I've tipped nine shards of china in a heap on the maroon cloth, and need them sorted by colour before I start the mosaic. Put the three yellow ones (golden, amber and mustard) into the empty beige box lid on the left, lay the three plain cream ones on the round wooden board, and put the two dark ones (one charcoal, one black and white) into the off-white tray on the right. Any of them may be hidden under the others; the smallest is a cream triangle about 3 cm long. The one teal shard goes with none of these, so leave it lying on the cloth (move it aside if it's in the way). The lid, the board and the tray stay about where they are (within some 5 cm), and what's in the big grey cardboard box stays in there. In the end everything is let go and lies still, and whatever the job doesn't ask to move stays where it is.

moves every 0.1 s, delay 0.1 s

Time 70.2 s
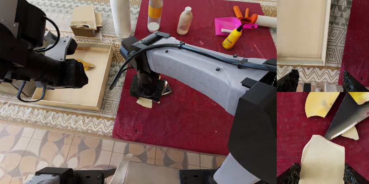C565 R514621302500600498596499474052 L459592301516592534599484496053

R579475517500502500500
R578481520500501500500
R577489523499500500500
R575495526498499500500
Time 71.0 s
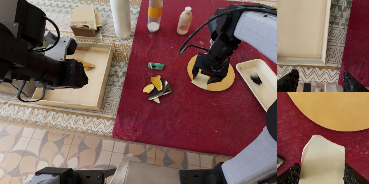C565 R567617319499600496590499457052 L459592301516592534599484496053

R560507535505498500500
R549518537508497499500
R527528524505496500500
R513532519504495500500
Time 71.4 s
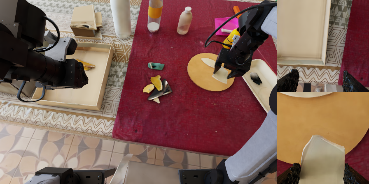C565 R588621327499600497589499454052 L459592301516592534599484496053

R504526514504496500500
R501522509503498501500
R498517509502498501500
R497513509502498501500
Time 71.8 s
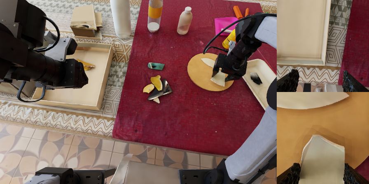C565 R589629328499600498590500457052 L459592301516592534599484496053

R496509508
R497506507
R497504508
R497504508
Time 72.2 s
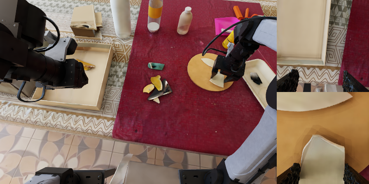C565 R589631328499600498590500457052 L459592301516592534599484496053

R497504508
R497504507
R497504507
R497504507
R497503507
R497503507
R497503507
R497503507
R497503507
R497503507
R497501507
R497498506
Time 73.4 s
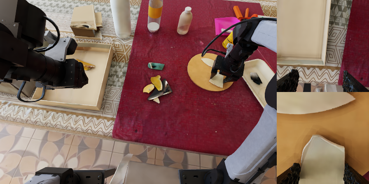C565 R589633328499600497591499458052 L459592301516592534599484496053

R497497506
R498497506
R497497506
R498497506
R498497505
R497497506
R498497505
R498497505
R498497505
R497497505502499501516 L512500507499497500500
R497497504501499501516 L524501514497495501500
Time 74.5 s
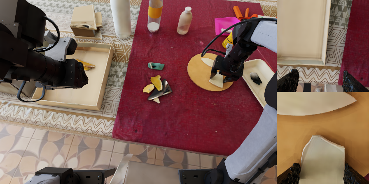C565 R589633328499600498591500458055 L459592301516592534599484496053

R495476501504497503510 L542511518491491502505
R493455498507495505500 L550524519484486504505
R493438494511490506500 L556534518479480506506
R494423491516486506500 L558537518477477508500
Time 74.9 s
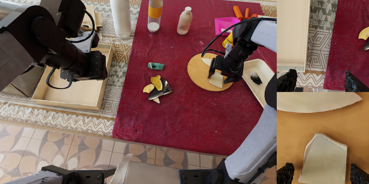C565 R588631328497600498592502461067 L475593307514595528599485499058

R492415476520482506500 L559535519478475509505
R490417458520480506500 L560535520479474510500
R485429440517479506500 L557537515478475509505
R482438434515479507500 L554540510477476509500
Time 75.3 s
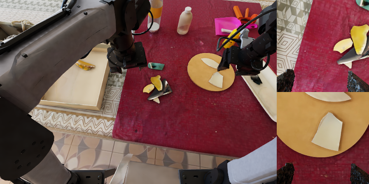C565 R587609322493598516597511478067 L500602319507599514598490517064

R481450441514480507500 L542543503480482508500
R481457449513481506500 L533544498484487507500
R483468463511484505500 L519539491486492506500
R485474473510487504500 L513532492489495505500
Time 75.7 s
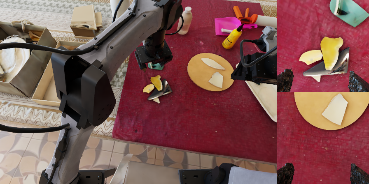C565 R585593306486595528599516496067 L518612327503600506595495532066

R492488489506491503500 L504527494492496505500
R497499500503494501500 L498526496494497506500
R498501502502496501500 L494524493494498506500
R498501501 L494522493494498505500
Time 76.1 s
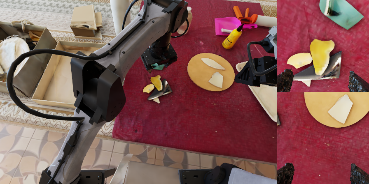C565 R584591303483593531598516505067 L522615329503600506594495534066

R498500499 L494521493494499505500
R497499499 L494521492494499505500
R497499499 L494520492494499505500
R497499499 L494520493494499505500
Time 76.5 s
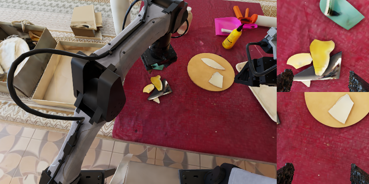C565 R584591303482594531598516507067 L522616328503600505594495535066

R498498500 L495519493494499505500
R498498500 L495519493494499505500
R497498500 L495519493494499505500
R497498500 L495519493494499505500
R497498500 L495519493494499505500
R498498500 L494517493495499505500
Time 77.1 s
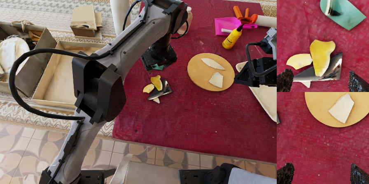C565 R584591302482594530598517507067 L522617328503600505594496535066

R497498500 L495510493496500504500
R497498500 L495504494498500503500
R497498500 L495502495498500502500
R497498500 L495503495498500502500
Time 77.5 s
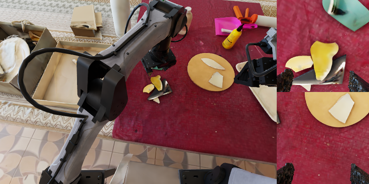C565 R584591302482594530598517507067 L522620328501600502593498536066

R497497500 L495502495
R498497500 L495502496
R499497501 L496501496
R500497500 L496500497
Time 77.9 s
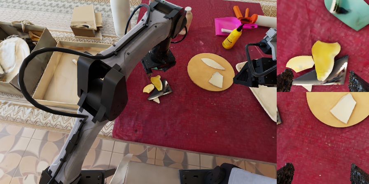C565 R584592302481593530598518507067 L522620327500600501593499536066

R500497500 L496499497
R500497500 L496500497
R500497500 L496500497
R500497500 L496499497
R500497500 L496500497
R500497500 L500509502
R500497500 L503519507501500500500
R500497500 L505526509
R500497500 L505530510
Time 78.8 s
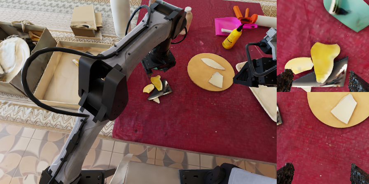C565 R584591303480593531598519507067 L522622328500600501593499536066

R501497500 L503528508
R501498500 L501526505
R500498500 L500520503
R500498500 L499516503
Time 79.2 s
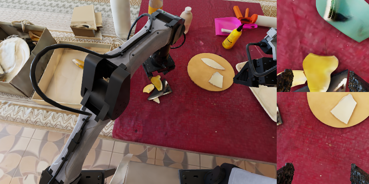C565 R584591303480593531598519507067 L523630329500600501593500536066

R500498500 L499515502500500500500
R500498500 L498515500500501501500
R500498500 L498511501
R500498500 L497509500
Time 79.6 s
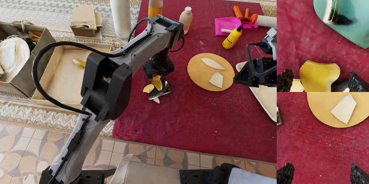C565 R584591302480593531598519507067 L523633329500600501594500535066

L498506501
L497506500
L497505500
L497505500
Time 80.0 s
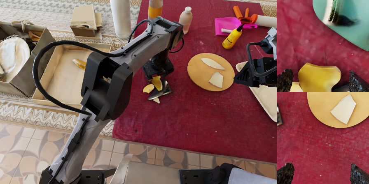C565 R584591302480593531598518507067 L523634329500600501594500535066

L497503501
L498503501
L498503501
L498503501
L497503501
L498503501
L498503501
L498503501
L498503501
L497503501
L498503501
L498503500
L498503500
L497503501
L498503500
L498503501
L498503500
L497503501
L498503501
L498504500
L497505501
L497505501500500501495
L497505500500500501495
L497505500500500501491
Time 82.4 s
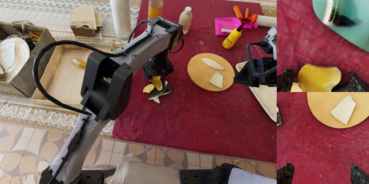C565 R584591303481593532598518507067 L523634329500600501594500535064

L497505500500500501491
L497505500500500501491
L497505500500500501491
L498504500500500501491
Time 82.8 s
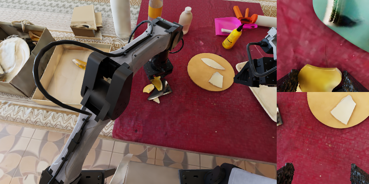C565 R584591303481593532598518507067 L523635329500600501594500535051

L497503500500500501491
L497503500500500501491
L497503500500500501495
L497503500500500501495
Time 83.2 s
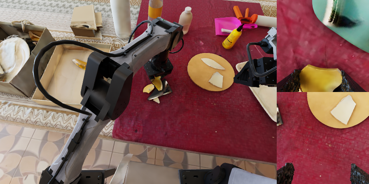C565 R584591303481593532598518507067 L523635329500600501594500535047

L497503500500500501495
L497503500500500501506
L497504500
L497503500
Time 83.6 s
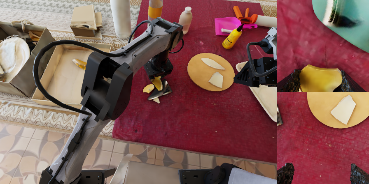C565 R584591303481593532598518507067 L523635329500600501594500535047

L497503500
L497503500
L497503500
L498503500
L494493495498500502500
L491482491496500503500
L487460491498500502500
L485439493500500500500
L470436494501499500500
L457436493500498500500
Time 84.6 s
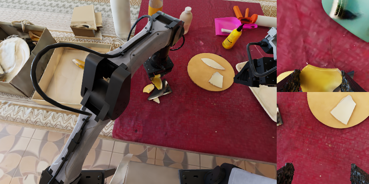C565 R584591303481593532598518507067 L522629328498600499593502535047

L437435495502497499500
L425434501504497497500
L418444505507498496500
L419454510510499495500
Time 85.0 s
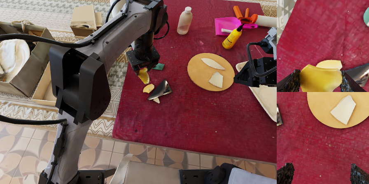C565 R584591303481593532598518507067 L504615327498600498591503541047

L419470505509501497500
L419478504509502498500
L419483504508502499500
L419483506509503499500
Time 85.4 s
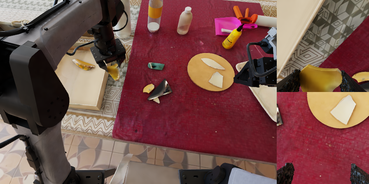C565 R584591303481593532598518507067 L476611326499600499589502546047

L431492509511503499500
L443502510511504500500
L465522508508506500500
L480537509506506500500
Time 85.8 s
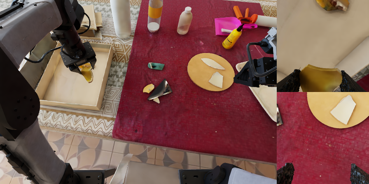C565 R584591303481593532598518507067 L452616326499600500587501549047

L490537507504505499500
L493532507504504499500
L495524508503503499500
L495519506502502499500
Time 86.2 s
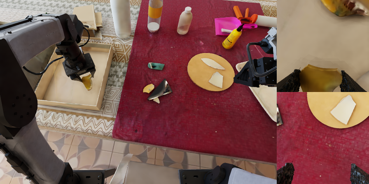C565 R584591303481593532598518507067 L450628324499600500589501546047

L498513504
L500510502501502499500
L500505501
L500502503
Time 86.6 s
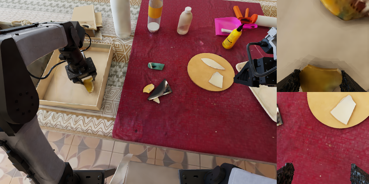C565 R584591303481593532598518507067 L450633324499600500589501545047

L499501502
hold
hold
hold
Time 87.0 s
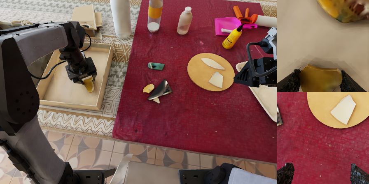C565 R584591303481593532598518507067 L450633325499600500589501545048

hold
R491504506499505499500 L500500499500501499516
R483508511497509498500 L499500499499501499516
R469516516493517498505 L500479495502503498510
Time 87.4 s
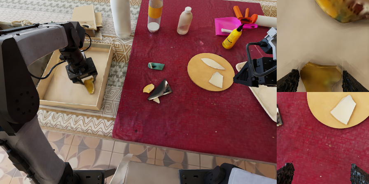C565 R582592303481593531598518506067 L450633325499600500590501544057

R461520519489524497506 L502458491504505496500
R454524523486532497508 L502437492509509495500
R452528527484538497505 L501417495514512494500
R451535523479542495506 L506410485518517493500
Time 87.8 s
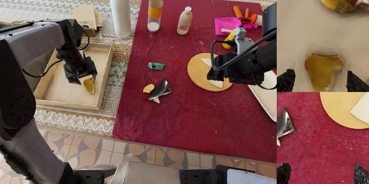C565 R565597307485596523598517492076 L449627323500600502592499538062

R452535520477544492505 L512412473520521492500
R455531521480543491506 L521424452519523493500
R457531521482542491500 L528437437516523493500
R462528523490532493500 L528452438514521494500
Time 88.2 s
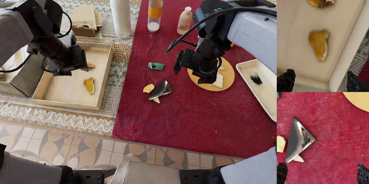C565 R545608316493600505591509459083 L451603316507597522597489520062

R466526526497522495500 L528460446513519494500
R476520518499514496500 L524470460510516494500
R483516516500510496500 L519476470508512495500
R494514508499507495500 L512488490506508497500
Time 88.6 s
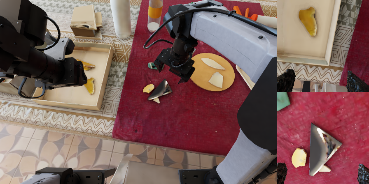C565 R533616322495600501582505443084 L457593301514594531599485502062

R500514501497505495500 L507497503504505499500
R503512499497504495500 L505498506503503499500
R504511499497503495500 L505496507504502499500
R504511499497502495500 L506494506505502498500
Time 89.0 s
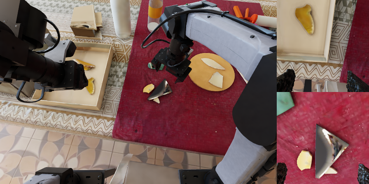C565 R531617323495600501580505440084 L458593299515594530599485499062

R504511499497502494500 L505492505505502498500
R504511499497502494500 L505492504505502498500
R504511499497502494500 L505492504505502498500
R504511499497501495500 L505492504505502498500
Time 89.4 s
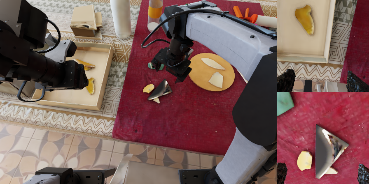C565 R532617323495600501579505439084 L458593300515594531599485498062

R504511499497501495500 L505492504505501498500
R503509499497501496500 L505492504505501498500
R503507499498501496500 L505492504505501498500
R503507499498501496500 L505492504504501498500
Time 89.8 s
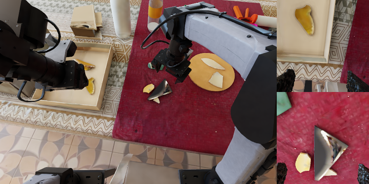C565 R532618323496600500579503439084 L458593300515594531599485498062

R503507499498501496500 L505492504504501498500
R502507499498501496500 L505492504505501498500
R502507499498501496500 L505492504505501498500
R502507499498501497500 L505492504504501498500
R502507499498501497500 L505492504504501498500
R503507499498501497500 L505492504504501498500
R503507499498501497500 L505492504505501498500
R503507499498501497500 L505492504504501498500
R503507499498501497500 L505492504504501498500
R503507499498501497500 L505493503504501498500
R502506499498501497500 L505492503504501498500
R502504499 L505493503504501498500
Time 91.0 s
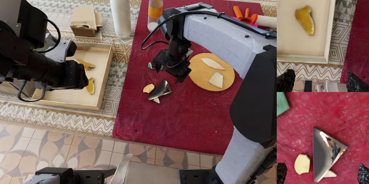C565 R532619323498600500579502438084 L458593300515594531599485498062

L505493503504501498500
L505492503504501498500
L505493503504501498500
R499509501501499500500 L505493503504501498500
R499519503503499501500 L505492503504501498500
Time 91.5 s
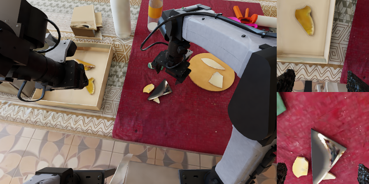C565 R533620323499600499578500438084 L458593300515594531599485498062

R499528501 L505493503504501498500
R501530498501500500500 L505493503504501498500
R500525499 L505493503504501498500
R500522499 L505493503504501498500
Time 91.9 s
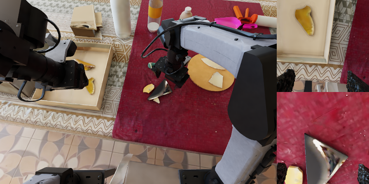C565 R533627321499600499578500438084 L458593300515594531599485498062

R500519498501499501500 L505493503504501498500
R500515498 L505493503504501498500
R500512498500499500500 L504493502503501498500
R501512497 L503494501
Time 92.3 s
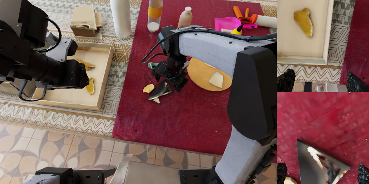C565 R533632320499600500578500438084 L458593301515593532599485497062

R500509497 L502494500
R500507497 L502494500
R500505498 L501494500
R500504498 L501494500
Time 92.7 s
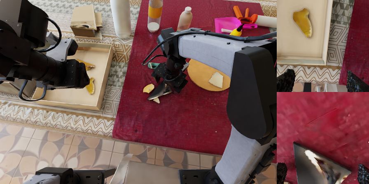C565 R534634320499600500578500438084 L459593301516593532599484497062

R501504497 L501494500
R501503498 L501494500
R500503498 L501494500
R500502498 L501494500
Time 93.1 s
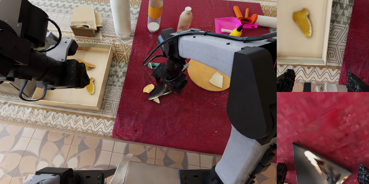C565 R534634320499600500578500438084 L459593301516593532599484497062

R500502498 L501495500
R500502498 L500495500
R500502498 L500497501
R500502498 L500498501
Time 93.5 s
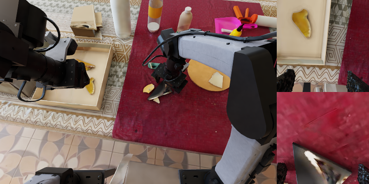C565 R534634320499600500578500438084 L459592300517593533599484496062

R500502498 L500498501
R500502498
R500502498
R500502499 L500498501
R500502499
R500502499
R500502499
R500502499
R500502499
R501502499
R500502499
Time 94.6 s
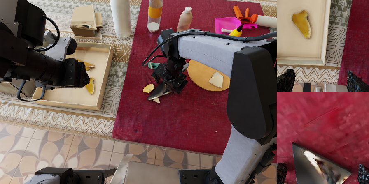C565 R534634320499600500578500438084 L459592301517593534599483496062

R500502499
R500502499499500500495
R500502499499500500495
R501502499499500500494
R501502498499500500494
R501502498499500500494
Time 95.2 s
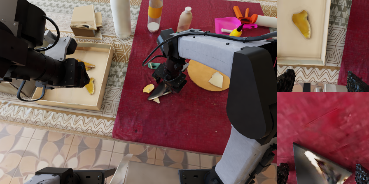C565 R533634320499600500579500438077 L459592301517593534599483496062

R501502498499500500494
R501502498499500500494
R501502498499500500494
R501502498499500500494
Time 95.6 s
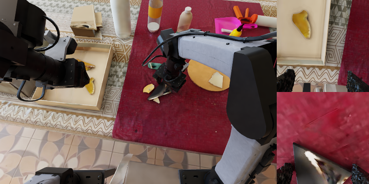C565 R533634320499600500579501438069 L459592301517593534599483496062

R501502498499500500494
R500502498499500500494
R500502498499500500494
R500502498499500500494
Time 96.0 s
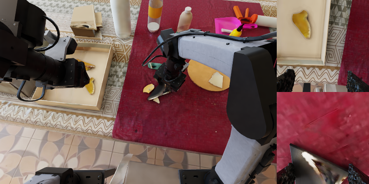C565 R534634320500600500579501438061 L459592301517593534599483496062

R500502498499500500494
R500502498499500500495
R500502498499500500495
R500502498499500500507
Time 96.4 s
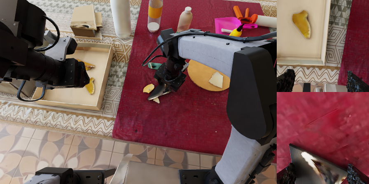C565 R534634320500600500579501438060 L459592301517593534599483496062

R500502498
R500502498
R500502498
R500502498
R500502498
R500502498
R500501498
R501491496497500500500
R502480493496500499500
R504462496497500500500
